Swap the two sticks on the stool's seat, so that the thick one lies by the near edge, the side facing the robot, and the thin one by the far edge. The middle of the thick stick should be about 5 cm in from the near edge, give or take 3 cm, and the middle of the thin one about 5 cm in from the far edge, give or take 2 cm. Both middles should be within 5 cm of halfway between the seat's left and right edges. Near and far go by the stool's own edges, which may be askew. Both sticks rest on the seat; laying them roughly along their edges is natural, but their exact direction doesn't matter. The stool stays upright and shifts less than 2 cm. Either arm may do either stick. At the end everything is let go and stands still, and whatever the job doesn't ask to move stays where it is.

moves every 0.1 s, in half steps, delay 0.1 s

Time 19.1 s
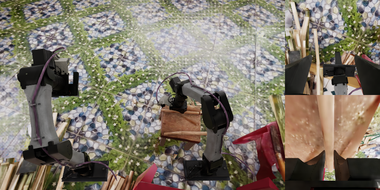C558 R564738366500600493507507600017 L418663351499589546600500504087

R510492521508500495500
R506492520508500497500
R501492516506500498500
R501494510
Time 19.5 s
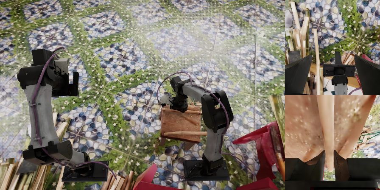C558 R565738368501600495507505600017 L418663351499589546600500504087

R500496504
hold
hold
hold
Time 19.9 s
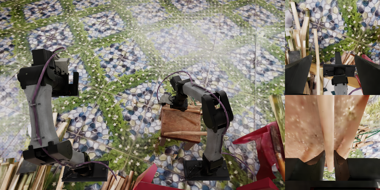C558 R565738369501600496507504600017 L418663351499589546600500504087

R500506498500500500490
R500510498
R500512498
R501514494
R501512492496500500523
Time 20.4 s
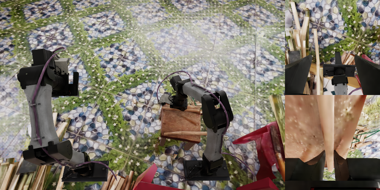C558 R565738370501600498507502600017 L418663351499589546600500504087

R501508492496500500523
R501492490496500502517
R501476490
R499440490499500512500
